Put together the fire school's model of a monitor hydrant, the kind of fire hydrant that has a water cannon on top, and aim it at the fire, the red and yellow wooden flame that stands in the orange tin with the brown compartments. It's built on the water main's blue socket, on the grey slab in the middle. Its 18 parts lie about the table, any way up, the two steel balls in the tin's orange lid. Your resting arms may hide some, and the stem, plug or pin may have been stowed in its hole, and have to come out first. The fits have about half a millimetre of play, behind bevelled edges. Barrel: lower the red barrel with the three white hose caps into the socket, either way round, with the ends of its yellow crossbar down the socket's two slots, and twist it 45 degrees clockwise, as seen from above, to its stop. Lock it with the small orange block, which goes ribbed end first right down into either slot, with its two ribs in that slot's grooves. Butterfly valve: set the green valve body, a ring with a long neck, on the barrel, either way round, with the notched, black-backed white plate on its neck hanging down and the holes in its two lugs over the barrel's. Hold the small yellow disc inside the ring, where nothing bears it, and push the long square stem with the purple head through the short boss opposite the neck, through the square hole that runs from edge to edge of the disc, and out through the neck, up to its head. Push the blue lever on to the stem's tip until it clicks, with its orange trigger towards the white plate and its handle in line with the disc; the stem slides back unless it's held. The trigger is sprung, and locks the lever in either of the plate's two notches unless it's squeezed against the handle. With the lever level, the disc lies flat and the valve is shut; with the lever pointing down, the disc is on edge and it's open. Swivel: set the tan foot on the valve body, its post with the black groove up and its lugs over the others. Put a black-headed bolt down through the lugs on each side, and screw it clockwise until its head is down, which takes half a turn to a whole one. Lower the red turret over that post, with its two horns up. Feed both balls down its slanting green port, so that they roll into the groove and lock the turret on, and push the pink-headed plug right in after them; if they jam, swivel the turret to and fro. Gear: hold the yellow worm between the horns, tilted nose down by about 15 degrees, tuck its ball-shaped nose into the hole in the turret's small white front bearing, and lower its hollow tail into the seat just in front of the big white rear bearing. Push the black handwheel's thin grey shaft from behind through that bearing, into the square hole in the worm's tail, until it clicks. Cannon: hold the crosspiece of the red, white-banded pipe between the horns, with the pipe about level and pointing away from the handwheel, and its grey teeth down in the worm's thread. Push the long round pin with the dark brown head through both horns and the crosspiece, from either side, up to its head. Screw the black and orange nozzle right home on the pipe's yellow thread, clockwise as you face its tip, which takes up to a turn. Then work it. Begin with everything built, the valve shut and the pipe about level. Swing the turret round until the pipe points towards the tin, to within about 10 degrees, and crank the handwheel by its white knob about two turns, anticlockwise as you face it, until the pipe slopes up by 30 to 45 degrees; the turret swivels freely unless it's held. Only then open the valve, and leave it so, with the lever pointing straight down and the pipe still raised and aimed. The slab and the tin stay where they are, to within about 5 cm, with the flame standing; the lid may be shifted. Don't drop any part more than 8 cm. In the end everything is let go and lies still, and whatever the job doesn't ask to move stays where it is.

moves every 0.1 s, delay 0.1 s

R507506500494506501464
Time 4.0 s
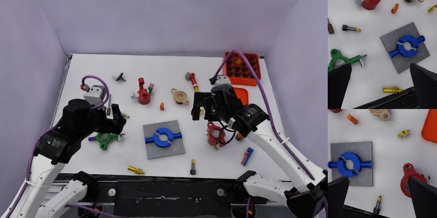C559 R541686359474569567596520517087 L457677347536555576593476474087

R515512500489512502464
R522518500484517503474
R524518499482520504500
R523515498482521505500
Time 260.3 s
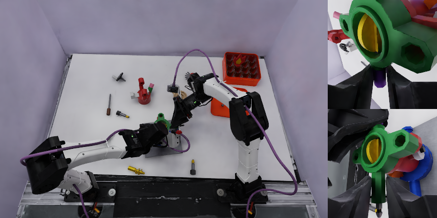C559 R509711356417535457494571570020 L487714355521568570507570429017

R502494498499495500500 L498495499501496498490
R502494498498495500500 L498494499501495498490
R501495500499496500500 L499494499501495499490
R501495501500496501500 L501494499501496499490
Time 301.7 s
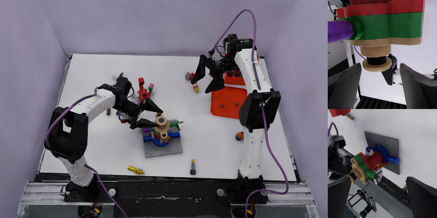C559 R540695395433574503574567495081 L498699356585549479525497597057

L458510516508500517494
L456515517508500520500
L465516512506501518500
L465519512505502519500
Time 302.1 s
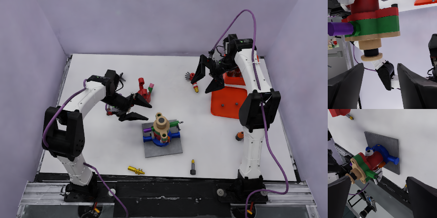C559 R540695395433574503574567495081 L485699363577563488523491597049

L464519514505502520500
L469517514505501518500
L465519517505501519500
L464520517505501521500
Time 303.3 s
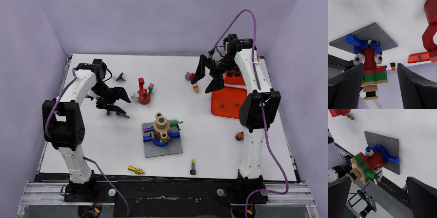C559 R540695395433574503574567495081 L458713378536593499529490595049

L465523518503502522500
L470520517503502519500
L471521518503502519500
L474520517503501518500
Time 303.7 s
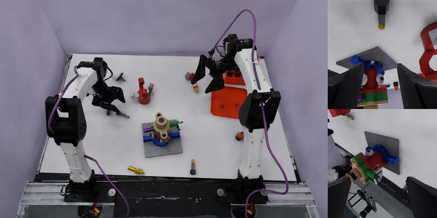C559 R540695395433574503574567495081 L451719381519598500532494595049

L476519518503501518500
L479517516503501516500
L483516514503501513500
L487514512503501511500
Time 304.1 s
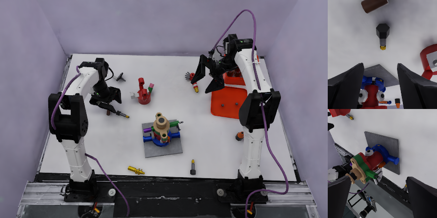C559 R540695395433574503574567495081 L445724384506600500533498595049

L491513510502502510500
L493513508502502509500
L495513506501502509500
L495513506501502508500
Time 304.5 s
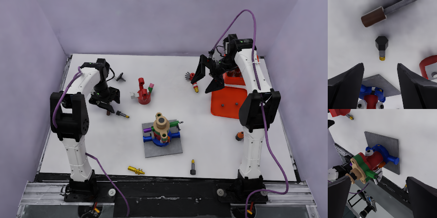C559 R540695395433574503574567495081 L442727386499600501533499594049

L495513505501501508500
L496512504500501506500
L496509502500501505500
L497508501500501504500
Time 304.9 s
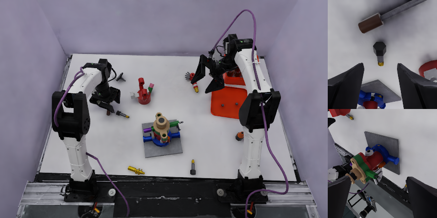C559 R540695395433574503574567495081 L442729387495600502534500594049

L498507500500501504500
L498507500499500504500
L498507499499500504500
L499506499499500503500
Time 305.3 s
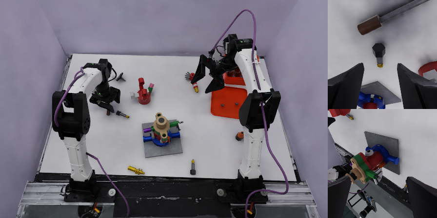C559 R540695395433574503574567495081 L442729388493600503534500594049

L499504499
L499502500
hold
hold
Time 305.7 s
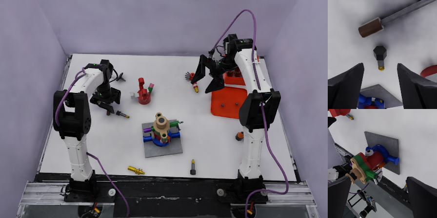C559 R540695395433574503574567495081 L441730388491600502535501594049

hold
hold
hold
L502507501502500499490
L504514503503500499490
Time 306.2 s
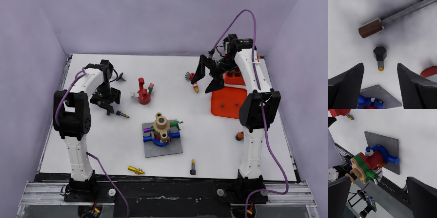C559 R540695395433574503574567495081 L441730388491600502534501594049

L504513503503500499493
L505511504504500499500
L505510505503500499500
L504511502
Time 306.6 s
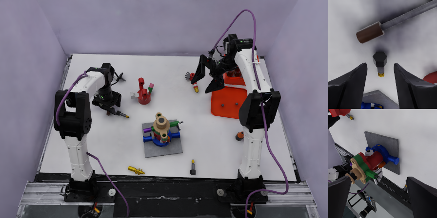C559 R540695395433574503574567495081 L442735387491600503534500594040

L504508503
L504508501
L503507500
L503508498500501499500
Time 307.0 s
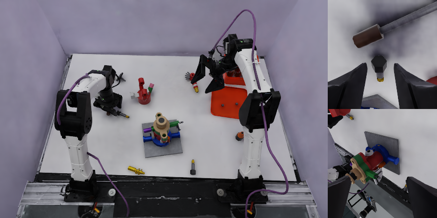C559 R540695395433574503574567495081 L443738387491600504534500594040

L503508498
L503506499
L503503500
L502501501
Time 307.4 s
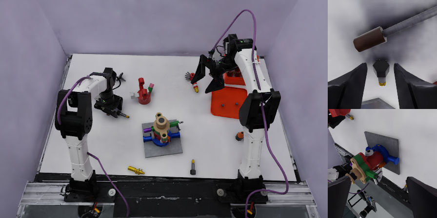C559 R540695395433574503574567495081 L443740386491600503534500594040

L502500501
L502499501
hold
hold
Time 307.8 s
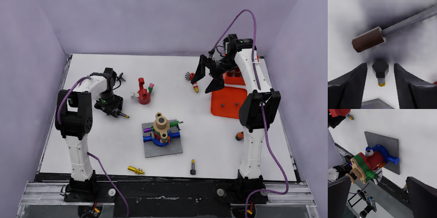C559 R540695395433574503574567495081 L443741386491600504535499594040

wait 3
L502499500
L502499500499500499500
L502499500
hold
L501499502
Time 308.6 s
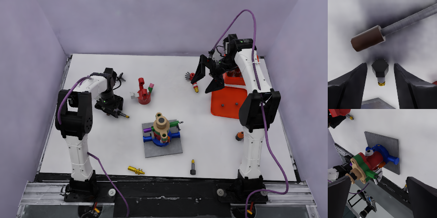C559 R540695395433574503574567495081 L444741386492600503535500594040

L500498502
L500498502
L500498502
hold
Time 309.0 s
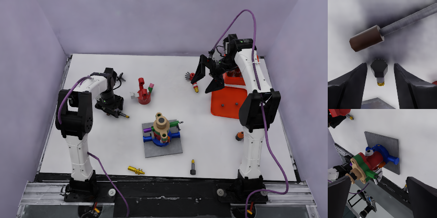C559 R540695395433574503574567495081 L444741386492600504535499594040

hold
hold
hold
L500500499500500500461
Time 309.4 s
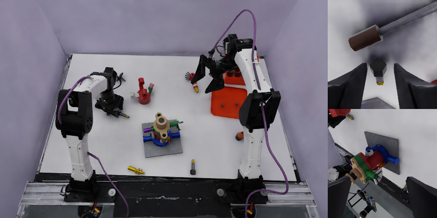C559 R540695395433574503574567495081 L444741387492600504535499594040

L500500500500500500461
L500500500500500500475
L500500500500500500478
L500500500500500500478
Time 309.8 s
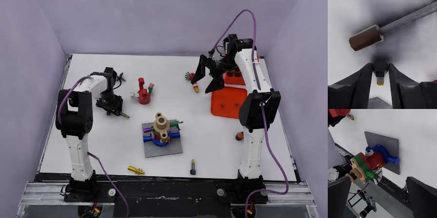C559 R540695395433574503574567495081 L444741387492600503535499594023

L500500500500500500478
L500491500
L499482500
L499469500
L500459500
L499465498
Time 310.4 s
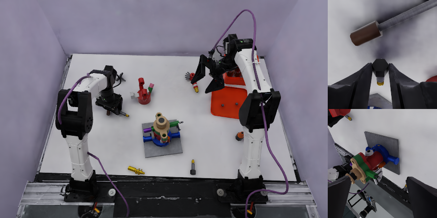C559 R540695395433574503574567495081 L444737387492600502535500594023

L499473497
L499481495
L499484497
L499485500503500500490
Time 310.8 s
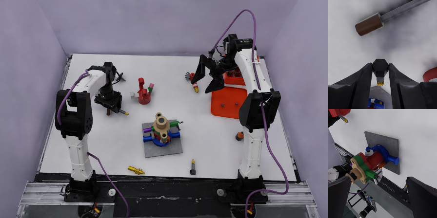C559 R540695395433574503574567495081 L444733386492600500535503594023

L500485501504500499490
L500486502504500499490
L500490502503500500490
L499496501
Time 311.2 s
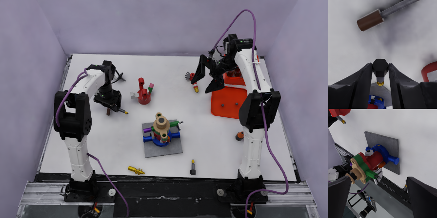C559 R540695395433574503574567495081 L444730386492600502535500594023

L499502500
L499503500
L499503501
L499503501
L499503501
L499503500
L499503500
L499504500
L500503500
L501490499
L502476498
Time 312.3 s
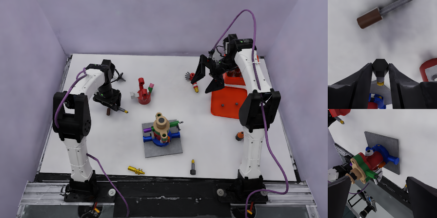C559 R540695395433574503574567495081 L444728387492600504535499594023

L508457493
L513445486
L519439477500503501490
L523435471501505502490
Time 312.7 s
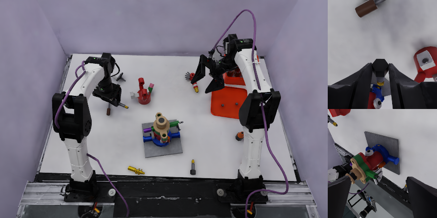C559 R540695395433574503574567495081 L446718388493600505536498593023

L520441470506510504490
L517448473509514507490
L509464479510515508490
L504475486510515509490
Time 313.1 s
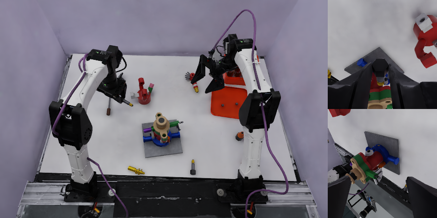C559 R540695395433574503574567495081 L454702382491599512545493589023

L500482493510514509490
L498486495509513509490
L503484495512516509490
L507480494515519510490
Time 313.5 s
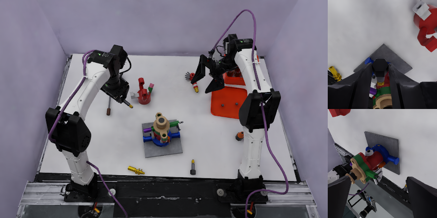C559 R540695395433574503574567495081 L456697379487597519556491583023

L511477493518521510490
L512474494520522510490
L510475497521521510490
L510477499521520510490
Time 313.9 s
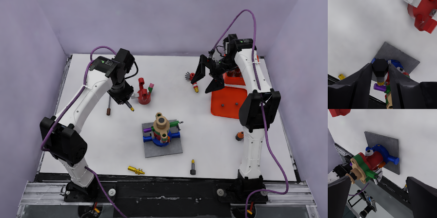C559 R540695395433574503574567495081 L460691375484593533571487569023

L510478500522520510490
L512479500522519510490
L512478500523519510490
L513476501524518509490
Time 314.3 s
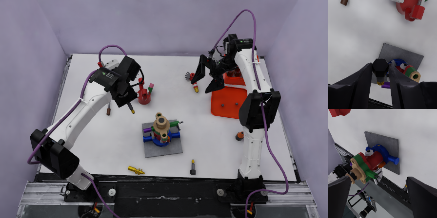C559 R540695395433574503574567495081 L464686372486585550585485550023

L514476502525518509490
L514476502526517508490
L514480497524516507490
L514484492522515506490
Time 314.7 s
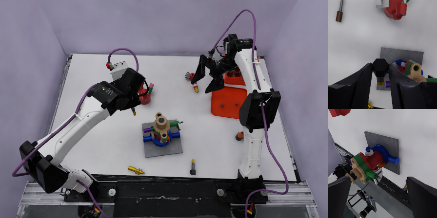C559 R540695395433574503574567495081 L469682369491574567595486529023

L515483492523514505490
L517481494525514504490
L518479497527513504490
L520477498529513503490
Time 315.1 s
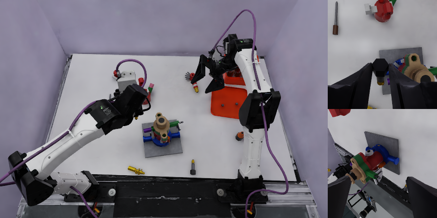C559 R540695395433574503574567495081 L474680362501560580599490507023

L522476497530512502490
L523476495530511500490
L526475492531510498490
L527474490531509496490
